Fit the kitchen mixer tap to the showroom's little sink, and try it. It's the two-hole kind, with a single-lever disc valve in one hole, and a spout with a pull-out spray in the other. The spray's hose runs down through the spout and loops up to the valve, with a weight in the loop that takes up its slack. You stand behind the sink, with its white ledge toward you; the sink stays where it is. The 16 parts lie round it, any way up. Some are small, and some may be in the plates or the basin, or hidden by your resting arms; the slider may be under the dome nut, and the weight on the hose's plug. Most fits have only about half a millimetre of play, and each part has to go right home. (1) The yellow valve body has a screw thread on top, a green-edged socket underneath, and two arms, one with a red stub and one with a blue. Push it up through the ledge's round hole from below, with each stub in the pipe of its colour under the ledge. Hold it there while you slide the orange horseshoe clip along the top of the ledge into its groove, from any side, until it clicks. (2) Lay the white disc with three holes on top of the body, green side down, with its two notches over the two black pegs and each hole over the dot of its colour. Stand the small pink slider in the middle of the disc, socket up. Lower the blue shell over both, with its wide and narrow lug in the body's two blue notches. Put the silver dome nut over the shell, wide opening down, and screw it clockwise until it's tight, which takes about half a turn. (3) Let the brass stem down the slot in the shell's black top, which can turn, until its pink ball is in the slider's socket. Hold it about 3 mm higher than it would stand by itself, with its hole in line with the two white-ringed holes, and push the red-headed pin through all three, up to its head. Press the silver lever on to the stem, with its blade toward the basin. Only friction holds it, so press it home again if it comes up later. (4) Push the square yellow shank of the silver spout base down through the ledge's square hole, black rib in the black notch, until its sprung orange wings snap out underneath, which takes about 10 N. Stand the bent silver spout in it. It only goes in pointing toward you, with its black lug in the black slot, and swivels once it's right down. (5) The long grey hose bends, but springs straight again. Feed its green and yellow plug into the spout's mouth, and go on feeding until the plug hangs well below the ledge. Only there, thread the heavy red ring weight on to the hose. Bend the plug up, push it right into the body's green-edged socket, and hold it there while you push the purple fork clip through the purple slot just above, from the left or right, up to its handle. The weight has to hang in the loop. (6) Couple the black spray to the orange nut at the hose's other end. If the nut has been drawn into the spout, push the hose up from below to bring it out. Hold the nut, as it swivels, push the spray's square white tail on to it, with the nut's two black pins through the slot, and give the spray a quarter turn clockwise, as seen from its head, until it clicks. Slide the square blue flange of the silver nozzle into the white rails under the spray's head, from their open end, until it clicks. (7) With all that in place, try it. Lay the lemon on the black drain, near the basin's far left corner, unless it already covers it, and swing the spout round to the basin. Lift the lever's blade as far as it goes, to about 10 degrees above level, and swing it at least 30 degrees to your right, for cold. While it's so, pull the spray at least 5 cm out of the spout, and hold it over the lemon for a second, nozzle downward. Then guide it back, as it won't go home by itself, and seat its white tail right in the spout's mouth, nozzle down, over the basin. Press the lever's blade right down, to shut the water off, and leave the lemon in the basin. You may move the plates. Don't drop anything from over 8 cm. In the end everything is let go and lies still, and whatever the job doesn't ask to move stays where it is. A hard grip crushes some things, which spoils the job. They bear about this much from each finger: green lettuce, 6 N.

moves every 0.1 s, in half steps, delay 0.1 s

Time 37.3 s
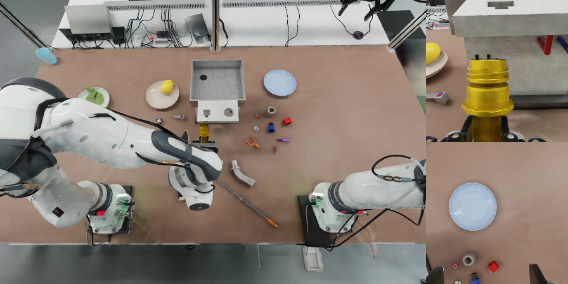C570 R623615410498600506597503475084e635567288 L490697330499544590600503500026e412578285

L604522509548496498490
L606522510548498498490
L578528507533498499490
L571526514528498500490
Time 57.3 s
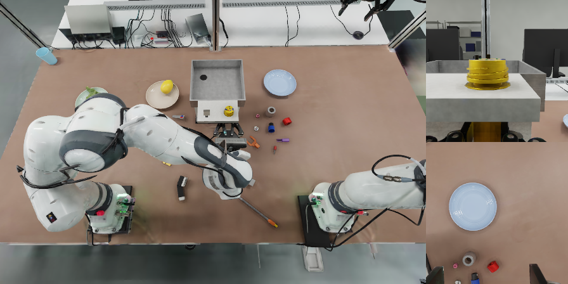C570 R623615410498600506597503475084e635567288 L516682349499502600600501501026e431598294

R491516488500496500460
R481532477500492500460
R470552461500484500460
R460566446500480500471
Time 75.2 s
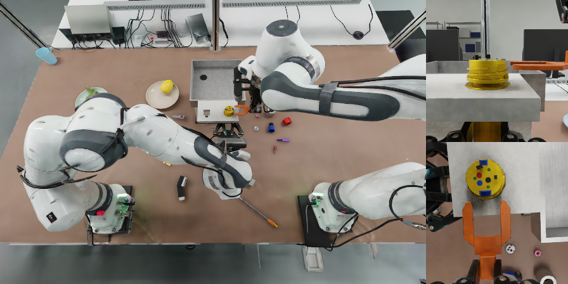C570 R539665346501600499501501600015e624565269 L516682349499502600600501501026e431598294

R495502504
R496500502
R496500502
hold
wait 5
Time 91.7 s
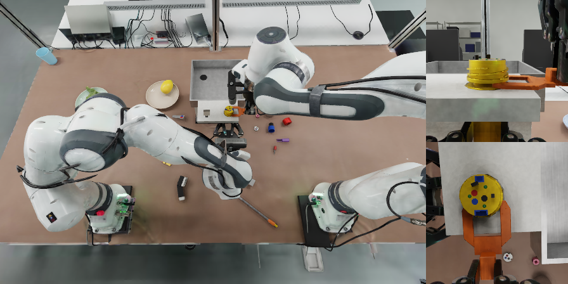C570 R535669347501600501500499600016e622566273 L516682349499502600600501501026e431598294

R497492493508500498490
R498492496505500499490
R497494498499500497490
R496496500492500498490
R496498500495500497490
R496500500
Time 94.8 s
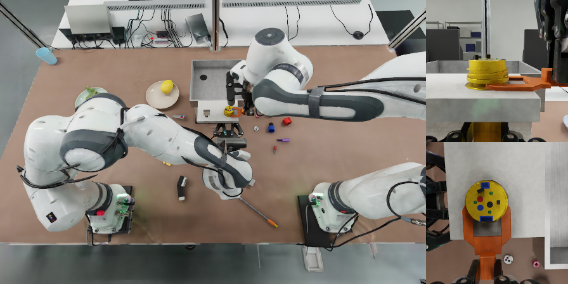C570 R533669346501600501499499600015e622566273 L516682349499502600600501501026e431598294

R477498500
R476498502
R475498499
R475498499
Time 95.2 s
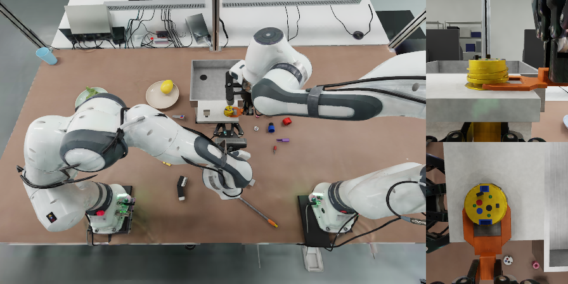C570 R532669347501600501498499600016e621566274 L516682349499502600600501501026e431598294

R473498498
R473498498
R473498498
R473498498
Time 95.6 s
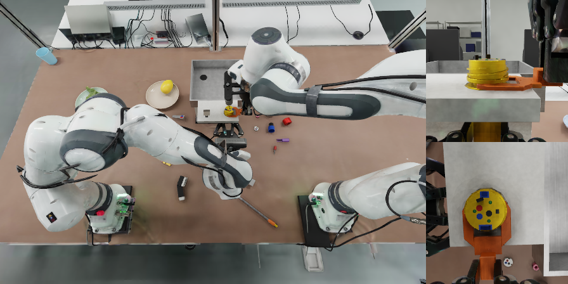C570 R531669347501600501498499600016e621566275 L516682349499502600600501501026e431598294

R475498499
R473500498
R472500500
R472500500
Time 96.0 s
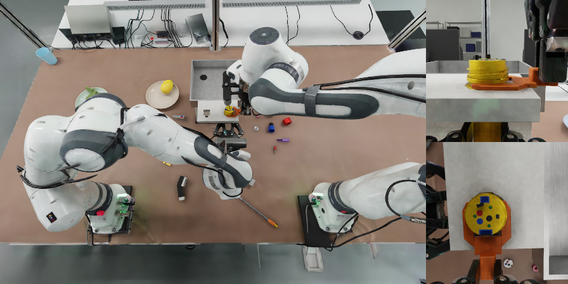C570 R530669347501600501498499600016e620566276 L516682349499502600600501501026e431598294

R475500499
R475500499
R475500499
R475500499
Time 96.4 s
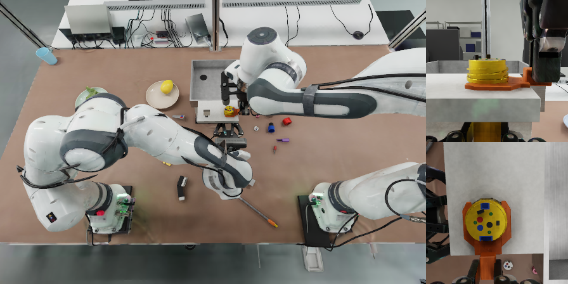C570 R528669347501600501498499600016e620566276 L516682349499502600600501501026e431598294

R475500499
R473500498
R471500499
R472500500
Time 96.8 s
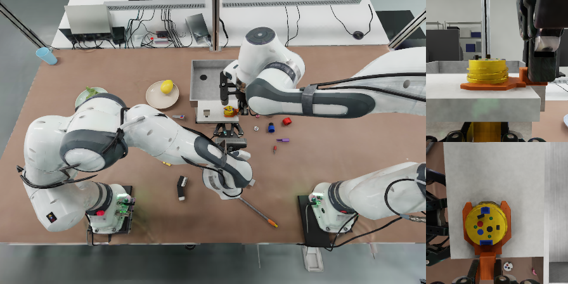C570 R528669347501600501498499600016e619567277 L516682349499502600600501501026e431598294

R471500499
R471500499
R471500499
R471500499
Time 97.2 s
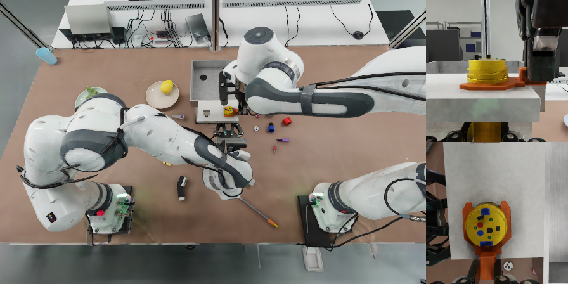C570 R527669347502600501498499600016e619567278 L516682349499502600600501501026e431598294

R471500499
R471500499
R471500499
R471500499
R471500499
R469500498
R466500498
R463500499
R462500498
R462500498
R462500498
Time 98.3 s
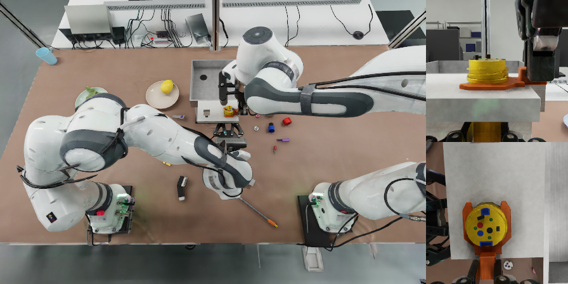C570 R527669347503600501498499600016e619567278 L516682349499502600600501501026e431598294

R462502498
R462502498
R462502498
R462502498
R462502498
R462502498
R469502498501504503514
R475500499502502501512
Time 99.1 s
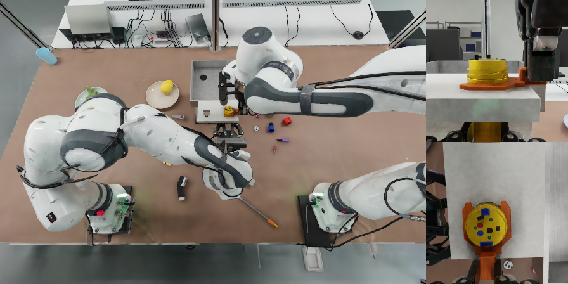C570 R527669347503600501498499600016e619567278 L516682349499502600600501501026e431598294

R482502499502502501512
R490500501500502500505
R499498509
R507498511
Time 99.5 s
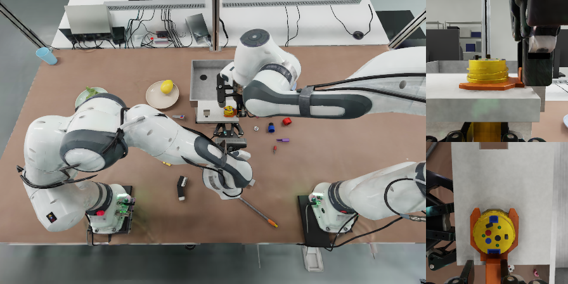C570 R526669345503600501496499600028e618567278 L516682349499502600600501501026e431598294

R513498513
R513498513
R513498513
R512498512
R512498512
R511498509
R508498507
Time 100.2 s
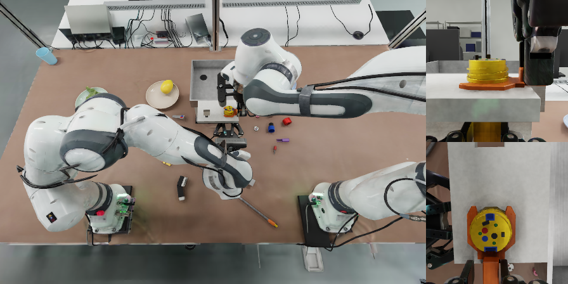C570 R526669346503600501497499600028e618567278 L516682349499502600600501501026e431598294

R509498505
R509498505
R509498505
R509498505
R509498505
R507498504
R505498503
hold
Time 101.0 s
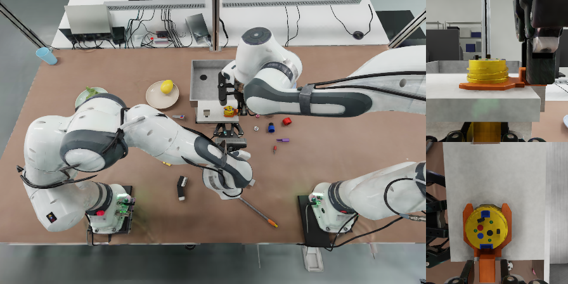C570 R527669347503600501498499600028e618567278 L516682349499502600600501501026e431598294

hold
hold
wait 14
L500500500500500500516
L500500500500500500516
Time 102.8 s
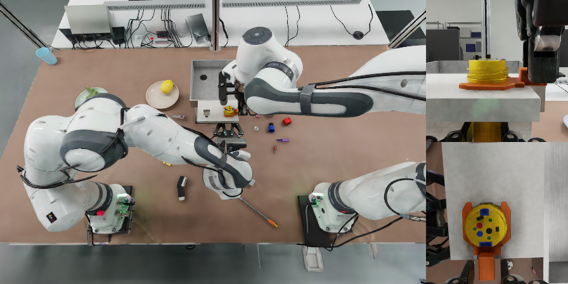C570 R527669347503600501499499600028e619567278 L516682349499502600600501501026e431598294

L500500500500500500516
L500502500500500500509
L500508504
L498510508
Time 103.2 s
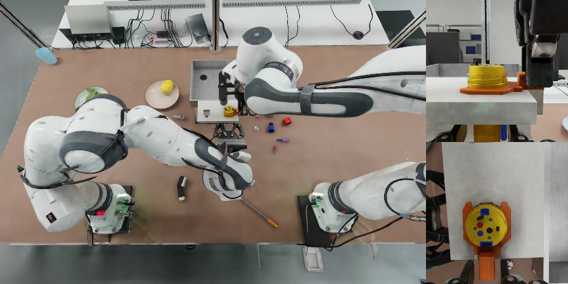C570 R527669347503600501499499600028e619567278 L516681347499500600600501501042e431598293

L497512510
L498512511
L498512511
L499512509
L501512505
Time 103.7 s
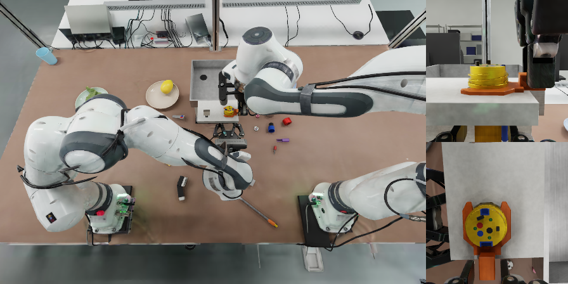C570 R527669347503600501499499600028e619567278 L516681348498500600600501502042e431598293

L501512505
L501512505
L501512505
L501512505
L502510504
L501510503
L501508503
L502506501
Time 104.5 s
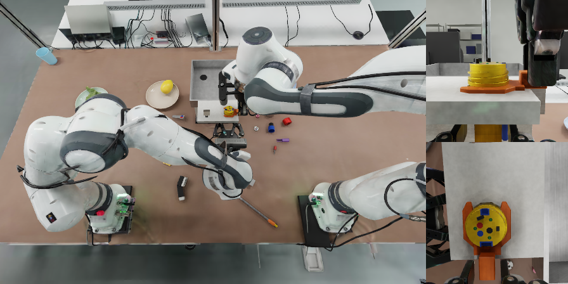C570 R527669347503600501499499600028e619567278 L516681348499501600600501501042e431598294

L502506501
L502506501
L502506501
L500504500
L500504500
hold
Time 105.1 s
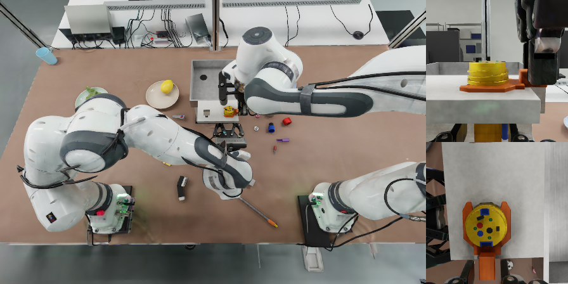C570 R527669347503600501499499600028e619567278 L516682349499501600600501501042e431598294

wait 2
R500478500500498500522 L502502478
R503456499500500500522 L501502456
R523440500499506502522 L502498427497498501500
R540432503499514502510 L501492405497494501500
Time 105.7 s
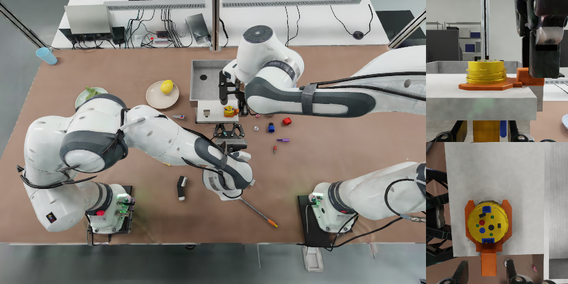C570 R528667346503600500500500600045e619567277 L516682347499502600600501501042e432598293

R558432504499518502500 L499484392500492500500
R550452507501516503500 L499484416500492500500
R562484509501524503500 L505472429497484498500
R576512509499532502500 L510460441491476499500
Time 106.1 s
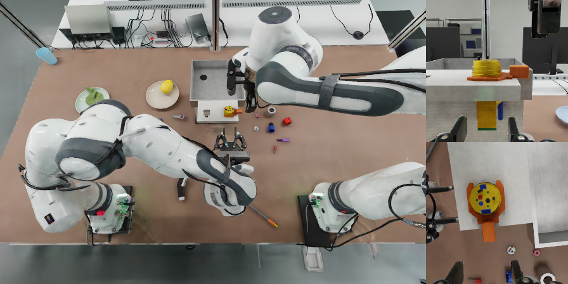C570 R534657346502600500508500600050e623565270 L517681333498505600600501502042e433598289

R572526508499532502500 L512460453491474499500
R574540512501536503500 L513462454490474501500
R571550514502540504500 L512468453490474501500
R556546512503534502500 L507480462492478502500
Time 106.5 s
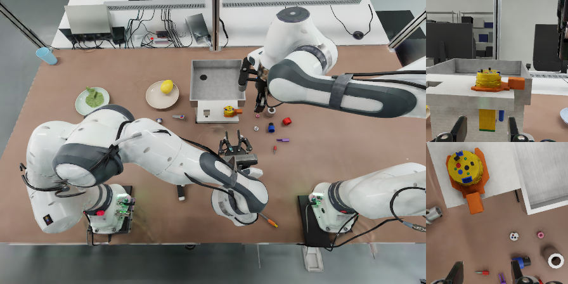C570 R545660347501600497525503597050e626564266 L519674326489510599599498511042e435598286

R553556513503536502500 L507484465492482505500
R550564514503540502500 L503488467492482505500
R543560514503536502500 L500490472495484504500
R540568515503536502500 L500490472495486504500
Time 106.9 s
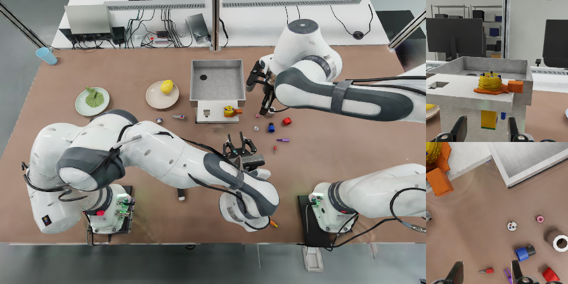C570 R553668348501600497543503590050e628564263 L521671322482514597598498518042e437599284

R536574517503536502500 L499490474495486504500
R532574517503534502500 L498492476495488504500
R526582515503534502500 L499492478497488505500
R519592519502536501500 L498494480497490505500
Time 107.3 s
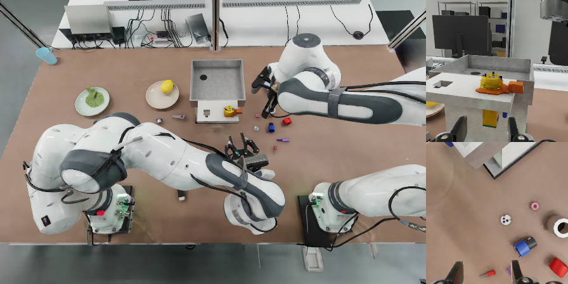C570 R559678349500600497558502581050e628564264 L522669320479516596598498522042e438600282

R514598520502536501500 L496494479497490505500
R508606521502534501500 L495496481497490505500
R503610523501532498500 L495494481499492506500
R500612523502530497500 L495496481499492506500
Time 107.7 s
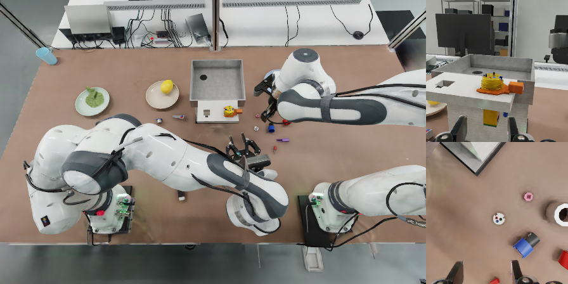C570 R563691350498600498573503568050e626564269 L522668319477517596597498524042e438601282

R498586522503520495500 L494496483499492506500
R493588524504520498500 L494498483499492506500
R490586524504520498500 L494496483499492506500
R491572523504514498500 L493498484500492504500
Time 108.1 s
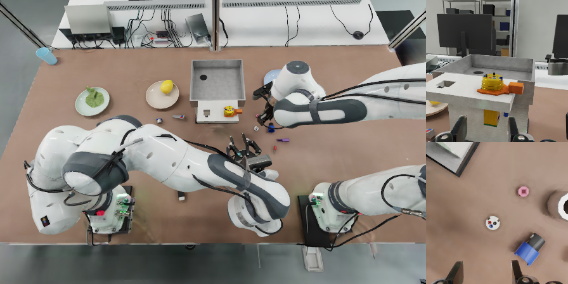C570 R563703352499600498583502556050e623566278 L523668319476517596597499524042e439601281

R489572519504512498500 L493498484498492503500
R486566520504510498500 L493498484498492503500
R486552520505506499500 L493498484500494504500
R483548520503504499500 L493498484500494504500
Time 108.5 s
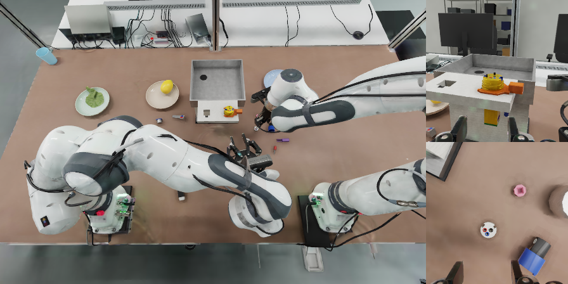C570 R563712352500600498587501549050e621568286 L523668318476518595597498525042e439602281

R480542521503502499500 L492498486499494506500
R480534521 L492498486499494506500
R478532522504500500500 L492498486500494504500
R477532519 L492498486500494504500
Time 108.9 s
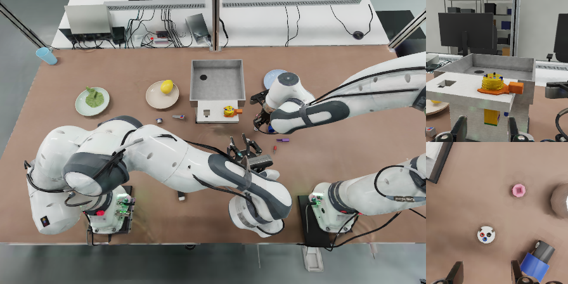C570 R563717353500600498589501546050e620570290 L523668318476518595597499525042e439602281

R478528517504500500500 L492498486500494504500
R478528517 L492498486500494504500
R478528517 L492498486500494504500
R478526517503498499500 L491498488500494504500
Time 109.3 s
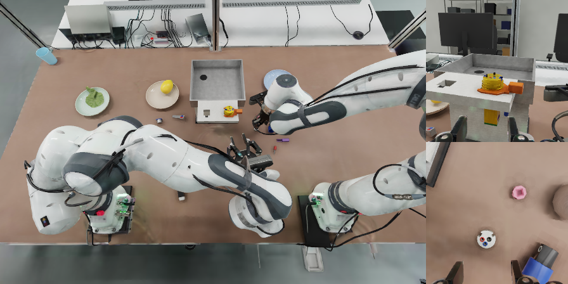C570 R562719354500600499590500544050e619571293 L523668318475518595597499525042e439602281

R479526515 L494500487500494504500
R479524515 L498502492
R479522515 L498502496
R482520515
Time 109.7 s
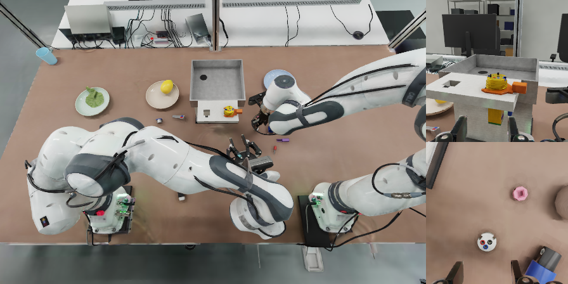C570 R561721354501600499590500543050e619572294 L522667317473518595596500527042e440602281

R482516515
R483516513
R483514513
R483514513
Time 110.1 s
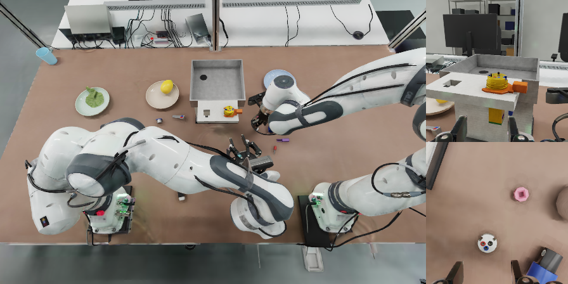C570 R561721354501600499590500543050e618572295 L522668317473518595596500528042e440603281

R485514514
R485514514
R485514514
R483514513
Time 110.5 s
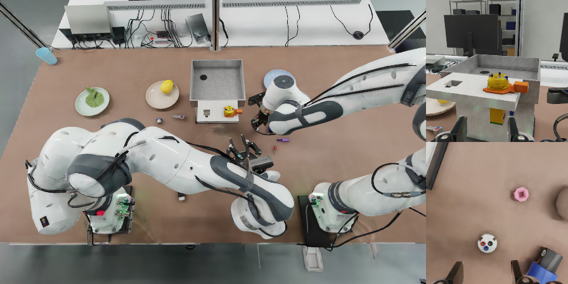C570 R561721354501600499590500543050e618572295 L522667317472518594596501528042e440603280

R483514513
R485514510
R488512509
R489510510
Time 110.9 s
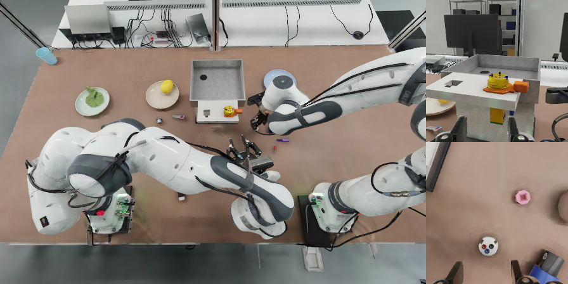C570 R561722355501600499590500544050e618573296 L522668317472518594596501528042e440603280

R489510510
R490508508
R490510508
R490510508
R490510508
R490510508
R490510508
R491508507
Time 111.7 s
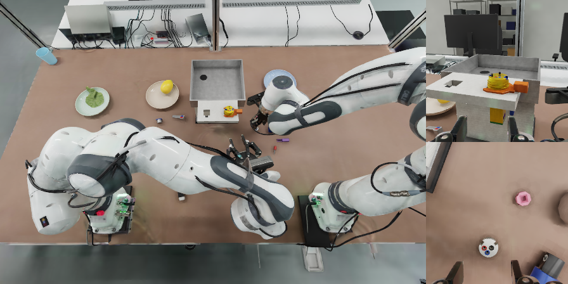C570 R560722355501600500590500544050e618573296 L522668317472518594596501528042e440603280

R492506505
R496502502
hold
hold
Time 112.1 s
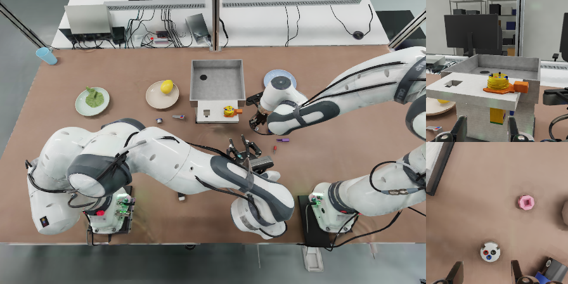C570 R559723356500600500589500545050e617574298 L522668317472518594596501528042e440603280

hold
R500510500
R500524500
R501536498
R500542496
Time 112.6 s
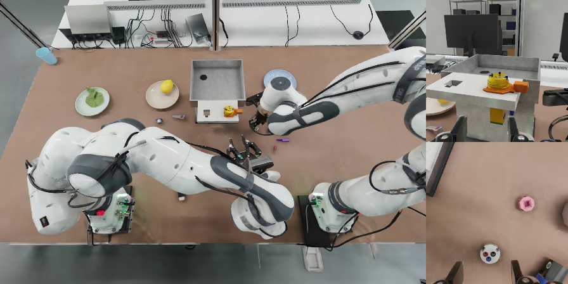C570 R559724356501600500589499545050e617574299 L522668317472518594596501528042e440603280

R500536496
R499530497
R497522501
R499516502
